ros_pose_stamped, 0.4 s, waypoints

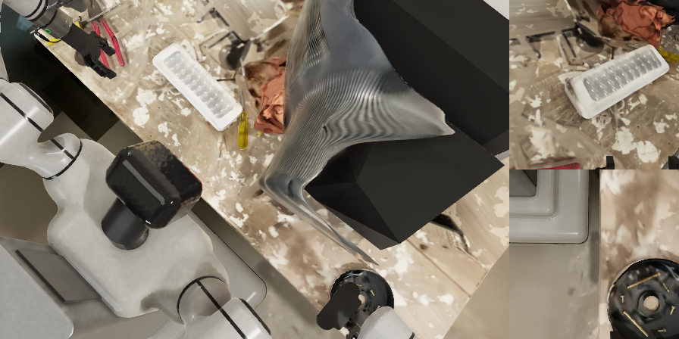R 167 -419 102, 0 0 -100, 100 4 0, 37. L 200 384 132, 20 -51 -84, -57 -76 32, 62. Camera 75 -197 1345, 14 14 -98, 69 -72 0
right_pose: {position: {x: 0.1668, y: -0.4186, z: 0.1021}, orientation: {x: 0.692, y: 0.722, z: 0.002, w: 0.000}}
right_gripper: {position: 0.0370}
left_pose: {position: {x: 0.1995, y: 0.3843, z: 0.1318}, orientation: {x: 0.921, y: -0.267, z: 0.174, w: 0.226}}
left_gripper: {position: 0.0620}

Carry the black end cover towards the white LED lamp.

right_pose: {position: {x: 0.1730, y: -0.4373, z: 0.0913}, orientation: {x: 0.517, y: 0.856, z: -0.002, w: 0.000}}
right_gripper: {position: 0.0359}
left_pose: {position: {x: 0.1996, y: 0.3842, z: 0.1318}, orientation: {x: 0.921, y: -0.267, z: 0.174, w: 0.226}}
